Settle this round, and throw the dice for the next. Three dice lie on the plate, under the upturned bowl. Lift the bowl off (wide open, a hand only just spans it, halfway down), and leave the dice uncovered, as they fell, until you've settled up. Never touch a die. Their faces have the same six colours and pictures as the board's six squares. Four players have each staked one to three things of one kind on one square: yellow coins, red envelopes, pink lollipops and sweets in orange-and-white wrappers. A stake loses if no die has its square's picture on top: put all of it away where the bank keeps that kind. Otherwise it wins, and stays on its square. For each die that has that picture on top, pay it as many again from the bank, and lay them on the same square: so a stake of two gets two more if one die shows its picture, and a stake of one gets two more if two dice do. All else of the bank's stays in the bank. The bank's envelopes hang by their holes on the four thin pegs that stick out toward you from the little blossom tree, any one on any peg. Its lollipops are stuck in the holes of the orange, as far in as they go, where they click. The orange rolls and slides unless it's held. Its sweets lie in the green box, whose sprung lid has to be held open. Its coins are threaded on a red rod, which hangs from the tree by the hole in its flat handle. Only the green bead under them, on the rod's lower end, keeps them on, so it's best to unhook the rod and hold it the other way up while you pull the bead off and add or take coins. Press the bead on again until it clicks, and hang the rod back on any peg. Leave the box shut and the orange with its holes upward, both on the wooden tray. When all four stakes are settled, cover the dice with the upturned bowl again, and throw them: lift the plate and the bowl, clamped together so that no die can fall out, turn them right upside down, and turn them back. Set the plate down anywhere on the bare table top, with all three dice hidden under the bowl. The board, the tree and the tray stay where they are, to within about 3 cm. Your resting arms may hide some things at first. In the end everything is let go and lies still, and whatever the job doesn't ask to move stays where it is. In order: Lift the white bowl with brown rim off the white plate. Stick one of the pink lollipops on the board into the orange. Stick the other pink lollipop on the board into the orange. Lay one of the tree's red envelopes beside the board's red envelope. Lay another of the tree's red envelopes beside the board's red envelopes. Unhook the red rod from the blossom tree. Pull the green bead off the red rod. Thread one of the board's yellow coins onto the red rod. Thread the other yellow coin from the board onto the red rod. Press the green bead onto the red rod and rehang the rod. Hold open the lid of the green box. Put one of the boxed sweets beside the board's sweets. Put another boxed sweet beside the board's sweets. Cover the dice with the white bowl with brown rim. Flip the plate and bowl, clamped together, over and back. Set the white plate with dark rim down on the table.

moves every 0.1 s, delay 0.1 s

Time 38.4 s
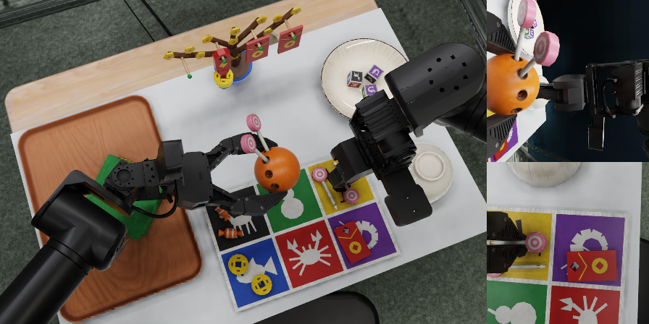C575 R547711298499600498407498463005e610616266 L518690299596521518518501402076e417651219

R500446506496507509495
R499443505495509511495
R500443505494510511495
R499443505494510512495
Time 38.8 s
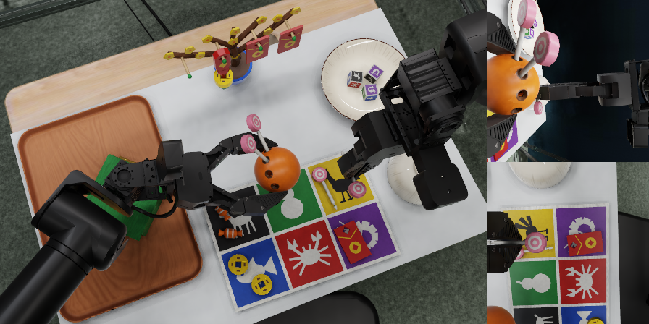C575 R546689298483598488405481476005e617608265 L518690299596521518518501402076e417651219

R499443504495510512495
R500443503494510511495
R497446502494510511495
R495449501494510512495
